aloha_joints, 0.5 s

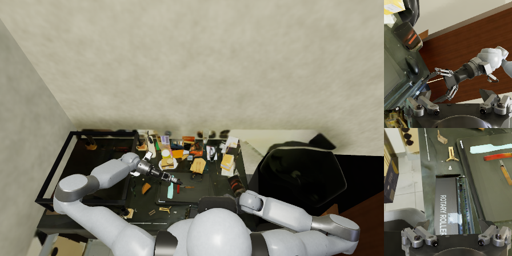R joints -24 24 -43 130 35 -42 -25, 257 -47 99, 9 57 -82, 99 -17 -1, 90. L joints -36 -29 101 -88 -98 39 71, 355 117 263, -30 -92 -25, -35 -14 93, 89. Camera -99 58 1276, 64 0 -77, 1 -100 0
[-0.631, -0.502, 1.755, -1.534, -1.704, 0.676, 1.239, 0.99, -0.416, 0.420, -0.752, 2.275, 0.617, -0.735, -0.438, 1.00]

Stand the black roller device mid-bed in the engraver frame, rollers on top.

[-0.631, -0.502, 1.755, -1.534, -1.704, 0.676, 1.239, 1.00, -0.380, 0.463, -0.814, 2.250, 0.630, -0.731, -0.393, 1.00]
